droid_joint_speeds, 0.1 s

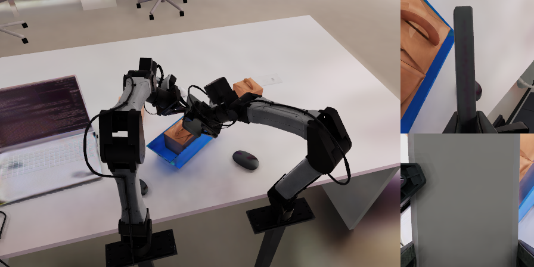R joints 32 73 56 -27 -8 64, 299 -14 199, 53 50 -69, -26 -67 -69, 76. L joints -16 102 91 -53 43 -17, 364 2 218, 11 -74 -66, -22 -67 71, 13. Camera -430 149 938, 67 -17 -73, -25 -97 -1

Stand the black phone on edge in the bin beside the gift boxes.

[-0.03, 0.01, 0.00, -0.06, -0.03, -0.02, 0.58, 0.00, -0.01, 0.00, 0.00, 0.00, 0.01, 1.00]
